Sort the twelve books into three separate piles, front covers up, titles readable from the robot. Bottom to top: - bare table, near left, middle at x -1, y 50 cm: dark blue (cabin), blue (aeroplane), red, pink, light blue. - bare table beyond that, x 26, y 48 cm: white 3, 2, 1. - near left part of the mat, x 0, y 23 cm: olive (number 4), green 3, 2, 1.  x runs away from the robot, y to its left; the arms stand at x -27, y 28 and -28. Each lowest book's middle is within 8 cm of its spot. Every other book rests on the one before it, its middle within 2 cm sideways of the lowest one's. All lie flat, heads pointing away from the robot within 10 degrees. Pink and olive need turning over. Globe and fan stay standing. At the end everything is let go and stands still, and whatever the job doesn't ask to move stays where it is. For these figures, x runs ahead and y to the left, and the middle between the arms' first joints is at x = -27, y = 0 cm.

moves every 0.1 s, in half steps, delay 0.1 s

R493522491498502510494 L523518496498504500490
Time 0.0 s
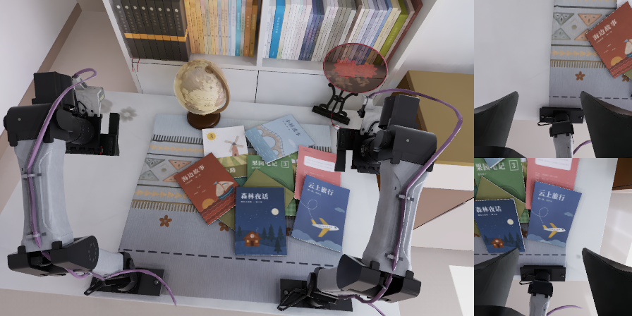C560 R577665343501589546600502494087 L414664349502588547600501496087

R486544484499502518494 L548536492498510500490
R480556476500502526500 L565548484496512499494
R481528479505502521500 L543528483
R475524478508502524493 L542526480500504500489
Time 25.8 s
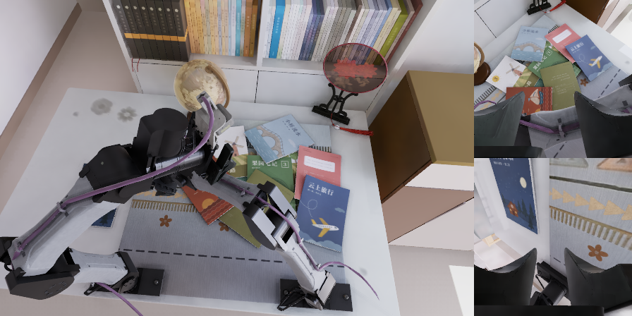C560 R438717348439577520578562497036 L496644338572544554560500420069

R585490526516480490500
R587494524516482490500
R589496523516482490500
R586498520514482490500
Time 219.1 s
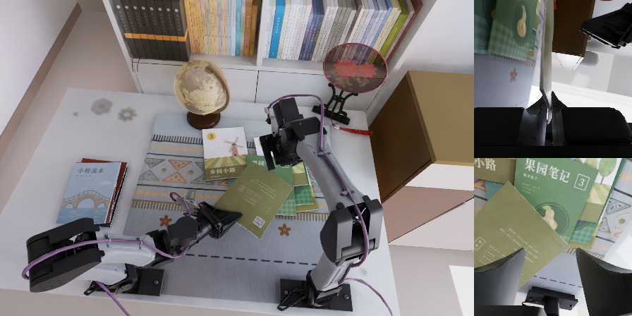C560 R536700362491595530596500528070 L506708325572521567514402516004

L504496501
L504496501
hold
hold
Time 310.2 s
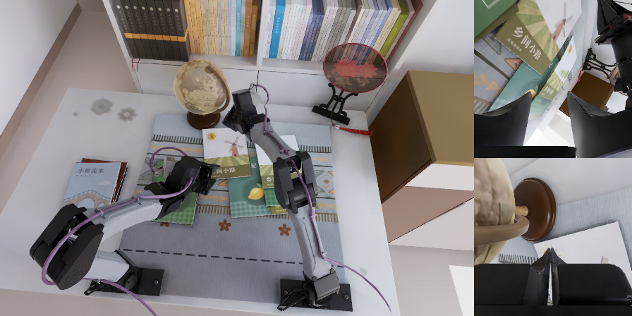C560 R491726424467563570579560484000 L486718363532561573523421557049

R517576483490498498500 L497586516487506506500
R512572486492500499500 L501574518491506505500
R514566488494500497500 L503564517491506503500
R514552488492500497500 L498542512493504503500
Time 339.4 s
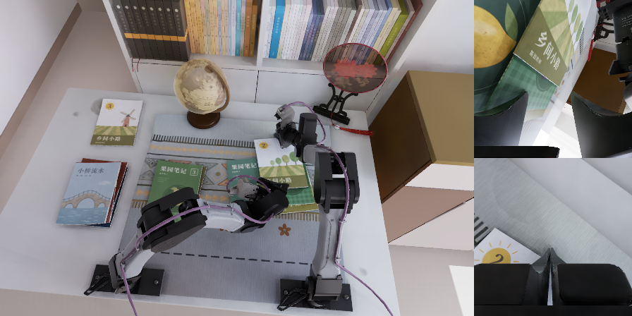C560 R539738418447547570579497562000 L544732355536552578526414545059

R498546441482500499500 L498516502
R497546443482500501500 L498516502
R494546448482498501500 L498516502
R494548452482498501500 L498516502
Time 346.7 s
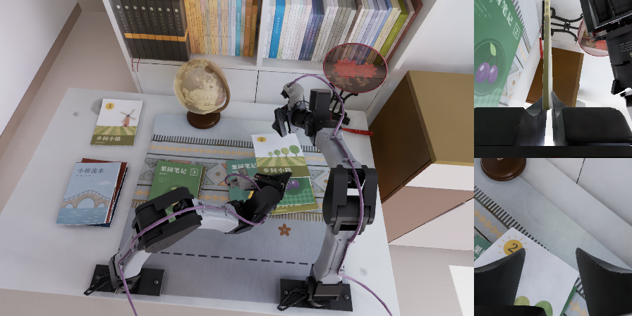C560 R539705411447553566578502562070 L545710361541521589501403522004

R500504500 L504496503
L504496503
hold
hold
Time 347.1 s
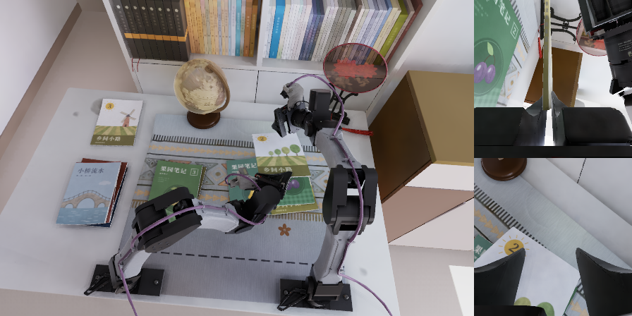C560 R539705410446553566578502562070 L545709361541520589501402522004

hold
hold
hold
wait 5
R504490476494508497489 L472496512495502503496
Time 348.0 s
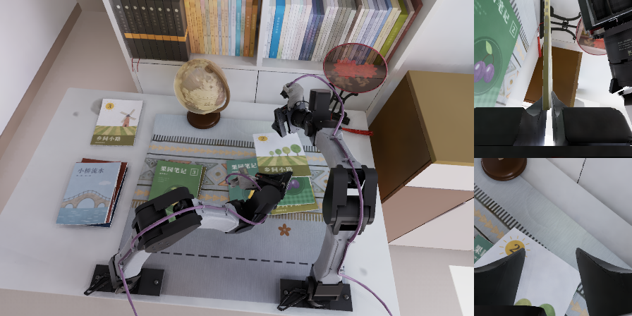C560 R539705410447553565578503562068 L545709362541520589501402522004

R506478452491514492489 L445490523491506505496
R509464435487520490493 L422484530489508506496
R512456425488522488488 L411484522487512506496
R519466424486524486488 L414496508487516508496
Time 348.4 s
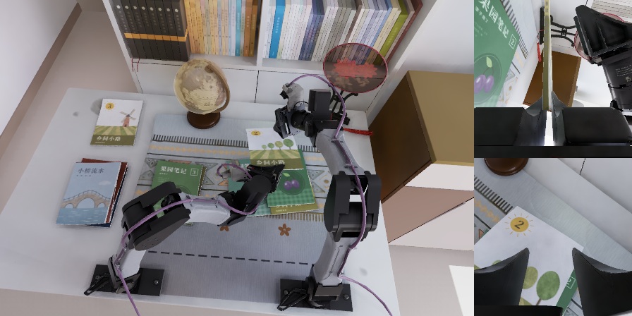C560 R539699402452558565582503558054 L535704368542524588502403526004

R523482423482526485493 L417508497484520510496
R523490423480528487488 L419514489484522510496
R524490425480528487488 L418514482482524509496
R526486425482528487493 L419512477482524509496
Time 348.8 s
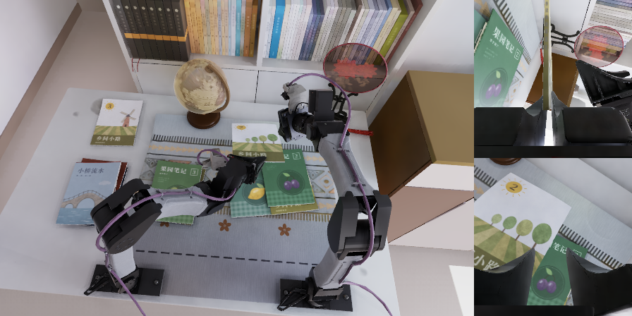C560 R541692391462567564587503549036 L520702371546531583506405532004

R526482425482528487488 L420510471484526510496
R526480425482528487488 L421512463484528510496
R526476429484528487493 L422516459484528510496
R524466437486528490487 L425518453484532510496
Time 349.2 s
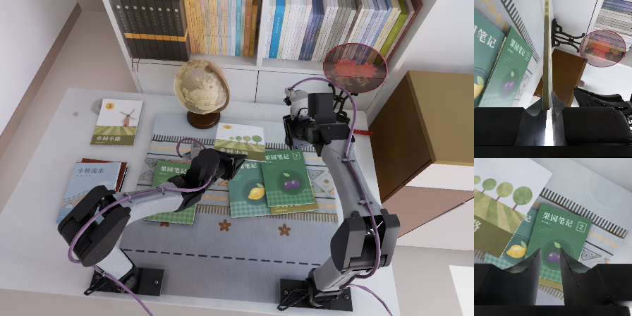C560 R543689377473577558592504538025 L505700370551538577513408537004

R524456441489528490488 L428520448486534510496
R523450445491528490493 L428520444486536510496
R522452443489528490488 L428522446487538508496
R520454442489528490488 L427524450489540506496
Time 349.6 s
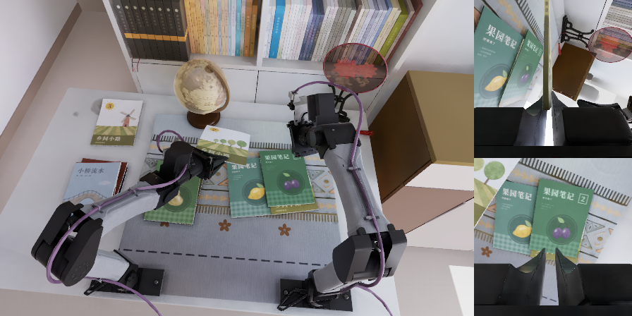C560 R545683365481584552596504527003 L490699367558545568521411541004

R520456442489528490500 L431526450489542504496
R518468464495522493500 L433530461491542503496
R514480488503514494500 L437530474494538499496
R512494500503510494500 L439526486496536497496
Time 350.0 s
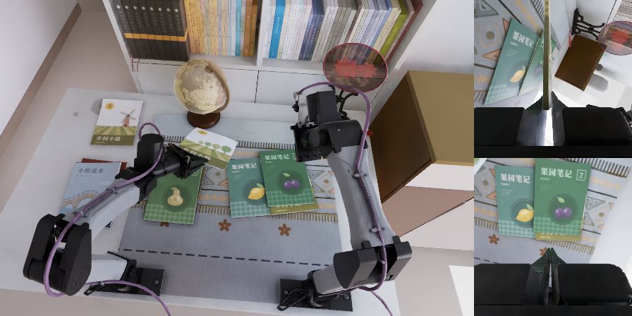C560 R546677359488587548598504518000 L475701366564549559528413541004

R511500498501506494500 L445526501497530495496
R511500498501504494500 L449522516499524494496
R509500497501504494500 L449516524501520492496
R506500499 L449516528502516490496
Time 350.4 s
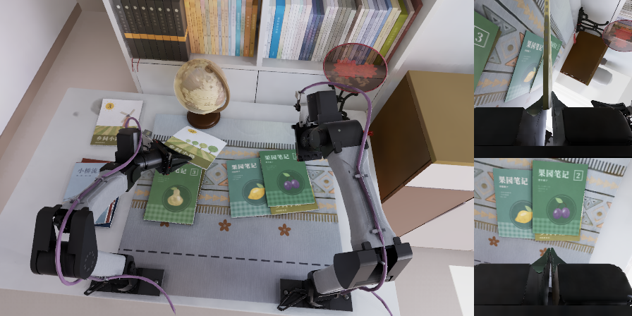C560 R547677359490587549599502516000 L463703370568548555530413539004

R504500499 L448518532502512490496
R504500499 L448518534500508490496
L447518536500506490496
L446518536500504488496
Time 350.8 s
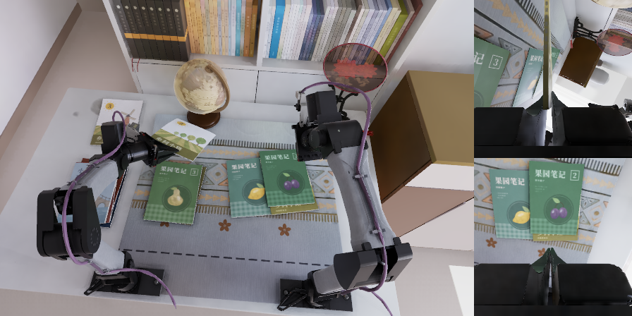C560 R547677359492586550599501515000 L451705379568545557528411537004

L446520534498502488496
L446520534498502488496
L444518535500500488496
L444518535502500488496
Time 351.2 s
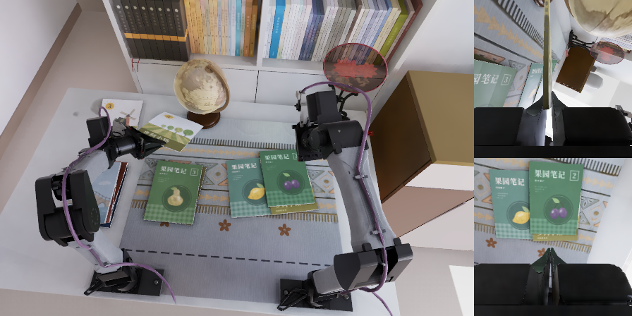C560 R547677359492586550599501515000 L439706387567542561524410536004

L442522535500498486496
L440522533500498486496
L440522531500496486496
L438522530500496486496
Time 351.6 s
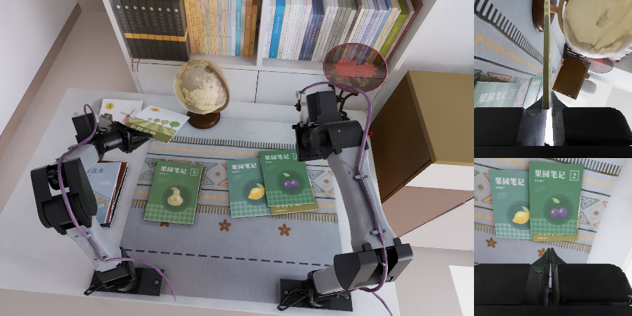C560 R547677359492586550599501515000 L426708395564538567519408534004

L438520530500496486496
L439524528498494486496
L437524526499494484496
L435526524497494483496
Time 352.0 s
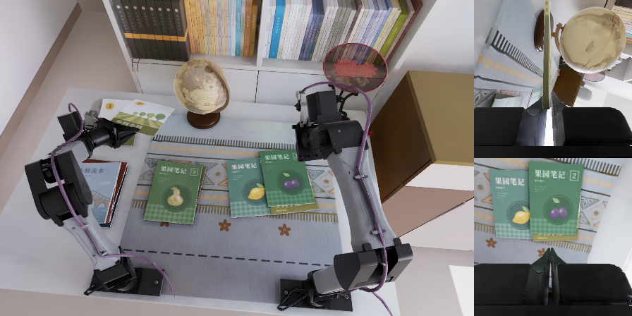C560 R547677359492586550599501515000 L413709402559534573516406532004

L433526524497494481496
L434526522497494483496
L434528518497494481496
L441528515499494484496
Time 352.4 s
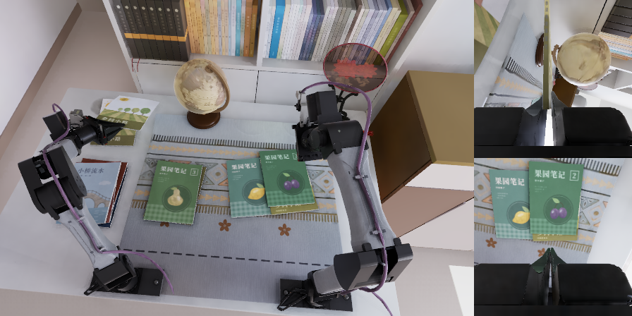C560 R547677359492586550599501515000 L399711407554531578511405530004

L462526508497498483496
L471528503495500483496
L477526502495500483496
L477528502496500485496
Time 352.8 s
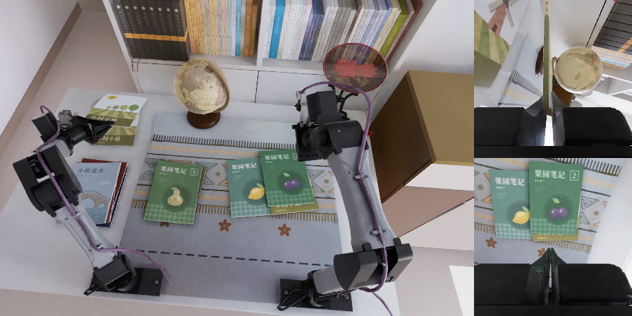C560 R547677359492586550599501515000 L390712410551529581508404528004

L480528501494500485496
L484528499494502485496
L490526498494502485496
L494526497494504485496
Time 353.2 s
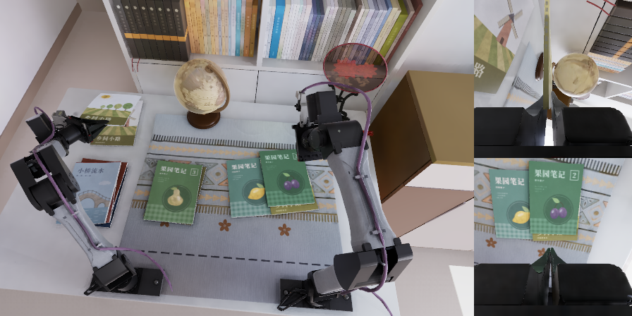C560 R547677359492587549599501515000 L385713411549527583506404528004

L496528497494504487496
L494528497496504487496
L495528495496502487496
L501528494494504487496
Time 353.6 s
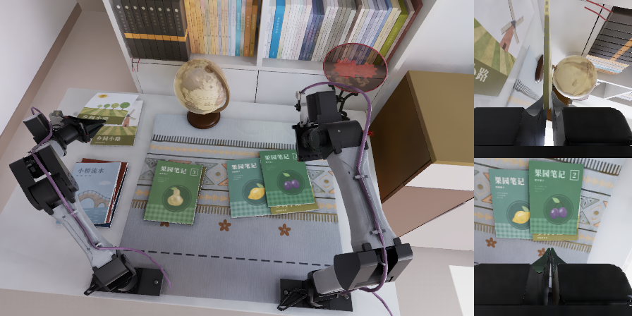C560 R547677358492587549599501515000 L383713412548526584506404527004

L505526493492504487496
L511526494492506487496
L511528494492506487496
L511528494492506487496
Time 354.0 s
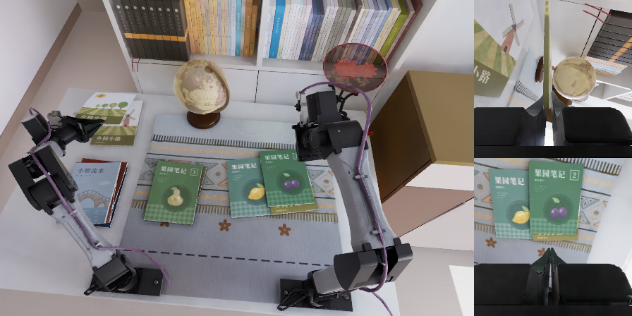C560 R547677358492587549599501515000 L382713412548526584506404527004

L511528492492506487496
L511526492494504489496
L509514495497502491496
L507504497
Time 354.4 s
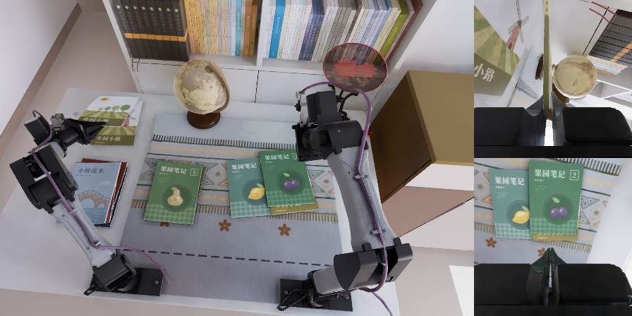C560 R547677358492587549599501515000 L383715412550526582502404529004

L505504497
L505508495
L505508497
L503510496
